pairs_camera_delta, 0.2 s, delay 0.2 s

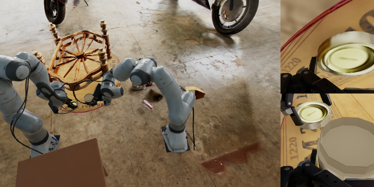R -438 52 1449, -87 20 44, 16 -74 65, 88. L -564 90 1439, 37 32 87, -66 -57 48, 88. Camera 1175, 0 -66 -75

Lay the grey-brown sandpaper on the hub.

R: position x=+50 y=-11 z=-25 rotation rx=-0.1 ry=+0.0 rz=-0.1 | L: position x=+25 y=-9 z=-33 rotation rx=-1.1 ry=-0.4 rz=+1.0
